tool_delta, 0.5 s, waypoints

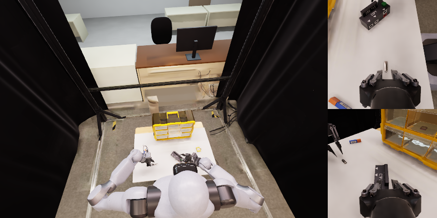R 121 1325 484, -59 65 48, 63 0 78, 29. L -136 1344 419, 42 91 6, 12 0 -99, 27. Camera 1383, -2 78 63, 100 3 0

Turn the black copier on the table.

R500500514500500500488 L500500500500500500499
